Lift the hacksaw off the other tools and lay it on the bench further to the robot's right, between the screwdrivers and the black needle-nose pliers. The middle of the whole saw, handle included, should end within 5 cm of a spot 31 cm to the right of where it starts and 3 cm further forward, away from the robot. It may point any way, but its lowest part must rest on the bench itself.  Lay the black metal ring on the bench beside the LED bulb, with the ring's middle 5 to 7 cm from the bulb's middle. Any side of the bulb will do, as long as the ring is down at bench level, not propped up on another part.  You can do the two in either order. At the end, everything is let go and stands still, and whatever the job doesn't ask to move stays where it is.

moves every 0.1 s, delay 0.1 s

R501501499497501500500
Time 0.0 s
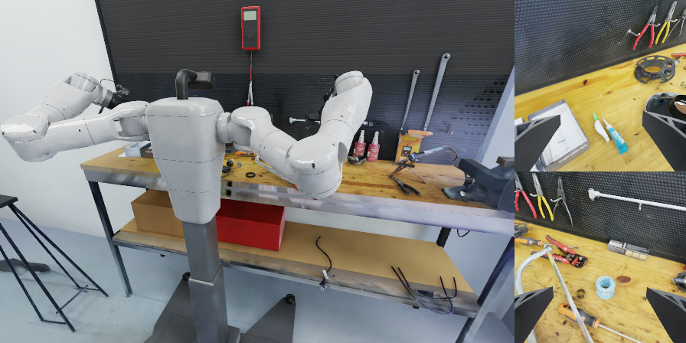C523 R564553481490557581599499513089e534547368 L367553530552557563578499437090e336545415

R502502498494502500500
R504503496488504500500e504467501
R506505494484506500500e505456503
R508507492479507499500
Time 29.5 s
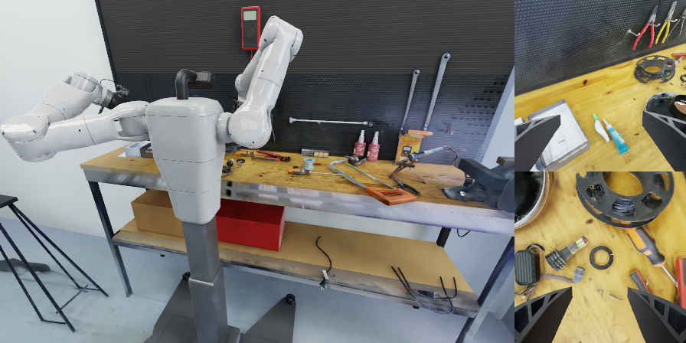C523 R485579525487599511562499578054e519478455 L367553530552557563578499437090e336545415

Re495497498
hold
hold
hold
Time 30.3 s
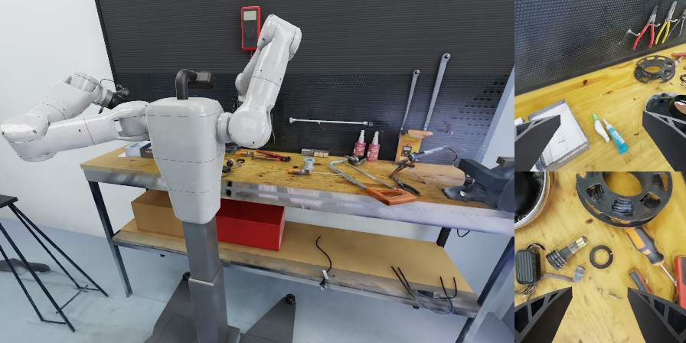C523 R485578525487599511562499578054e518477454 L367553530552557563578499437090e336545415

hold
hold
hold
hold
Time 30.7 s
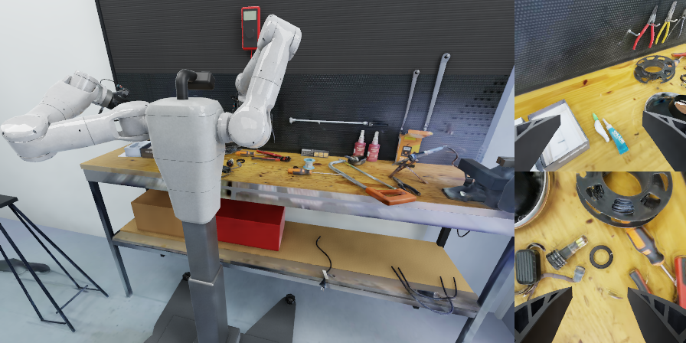C523 R485578525487599511562499578054e518477454 L367553530552557563578499437090e336545415

hold
hold
hold
hold
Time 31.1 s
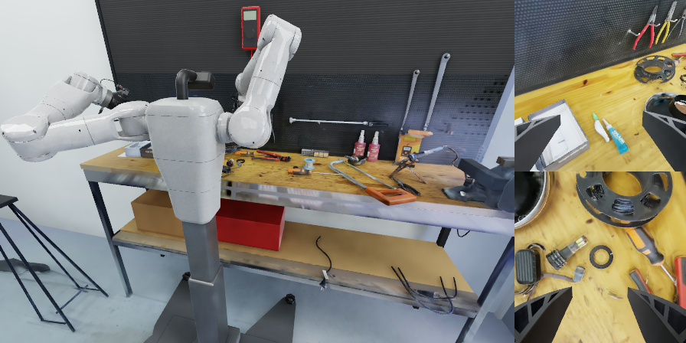C523 R485578525487599511562499578054e518477454 L367553530552557563578499437090e336545415

done
